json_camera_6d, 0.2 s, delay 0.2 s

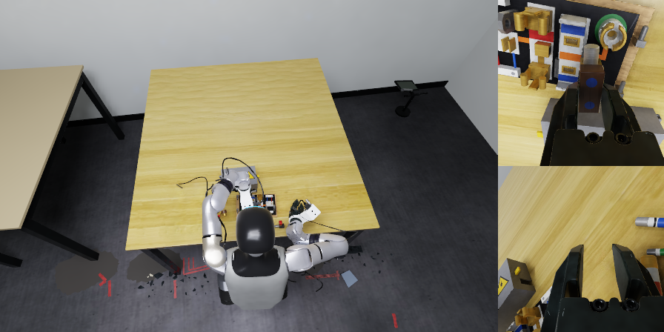R 223 166 1179, 25 -54 80, 69 69 24, 25. L -10 146 1208, 9 51 85, -98 17 0, 19. Camera 1181, -1 -53 -85
{"right": {"position": [0.223, 0.166, 1.179], "rotation": [0.683, -0.489, -0.543, 0.686, 0.686, 0.244], "gripper": 0.025}, "left": {"position": [-0.010, 0.146, 1.208], "rotation": [0.146, 0.842, -0.519, -0.985, 0.173, 0.004], "gripper": 0.019}}

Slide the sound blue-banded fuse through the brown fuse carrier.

{"right": {"position": [0.223, 0.166, 1.179], "rotation": [0.682, -0.489, -0.543, 0.686, 0.686, 0.244], "gripper": 0.026}, "left": {"position": [0.007, 0.148, 1.205], "rotation": [0.074, 0.847, -0.526, -0.997, 0.082, -0.008], "gripper": 0.006}}
